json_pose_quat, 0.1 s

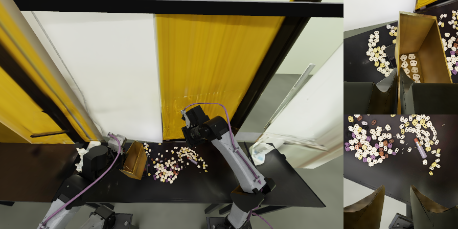R 308 -94 297, 42 25 -87, 44 -90 -5, 34. L 245 224 283, 84 -27 -46, -32 -95 -3, 3. Camera -48 -1 881, 69 1 -72, 3 -100 1
{"right": {"position": [0.308, -0.094, 0.297], "rotation": [0.078, -0.944, -0.212, -0.239], "gripper": 0.034}, "left": {"position": [0.245, 0.224, 0.283], "rotation": [0.073, 0.843, -0.146, 0.513], "gripper": 0.003}}

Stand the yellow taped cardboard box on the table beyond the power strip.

{"right": {"gripper": 0.035}, "left": {"position": [0.240, 0.268, 0.275], "rotation": [0.032, 0.860, -0.078, 0.503], "gripper": 0.000}}
